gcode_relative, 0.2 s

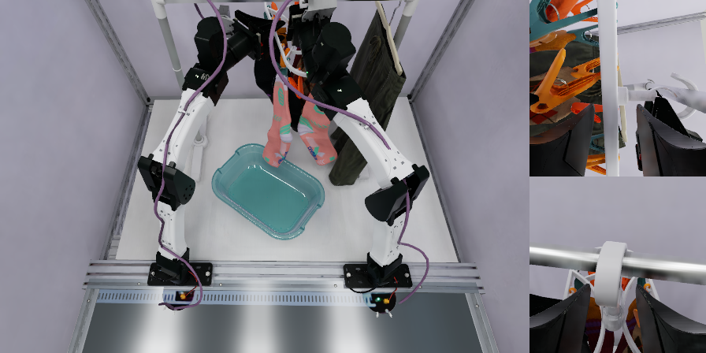R 502 -56 548, 94 17 31, 17 -98 2, 43. L 508 -5 494, 72 -69 9, -16 -4 99, 42. Camera -184 7 962, 49 3 -87, 1 -100 -3

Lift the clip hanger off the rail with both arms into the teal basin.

T1 G91 G1 X-0.1 Y-0.3 Z-0.2 A0.0 B0.0 C0.0 S42.1
T2 G91 G1 X0.1 Y0.5 Z0.4 A0.0 B-0.1 C0.1 S41.7
